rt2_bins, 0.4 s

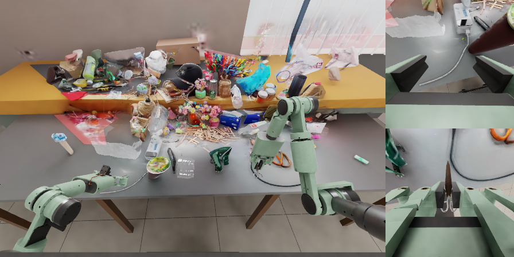R 529 -294 132, -1 0 -100, -17 -99 1, 12. L 484 328 124, 63 -14 -77, -23 -97 -1, 75. Base. Head 0 45. Camera 106 1 787, 71 0 -70, 0 -100 0

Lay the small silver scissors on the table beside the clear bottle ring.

0 114 164 150 129 126 119 241 128 128 128 128 128 128 0 128 128 128 128 128
